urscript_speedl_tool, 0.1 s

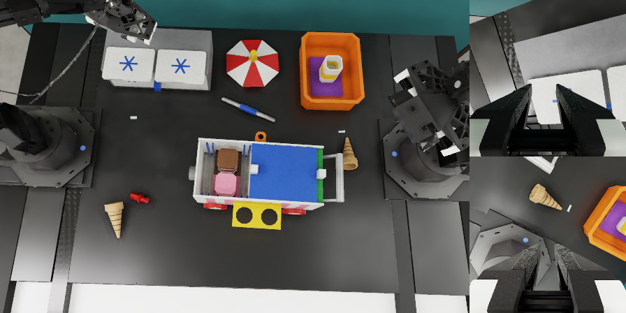R 315 559 211, -17 98 0, -47 -9 88, 17. L -244 622 455, -21 92 32, 91 31 -29, 25. Camera 791, 1 97 26, 100 -1 0

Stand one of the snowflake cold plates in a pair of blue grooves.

speedl(in_tool([0.000, 0.000, 0.000, 0.00, 0.00, 0.00]), a=5) # right
rq_move(181) # right
speedl(in_tool([-0.054, 0.005, -0.037, 0.42, 0.42, 0.42]), a=5) # left
rq_move(146) # left
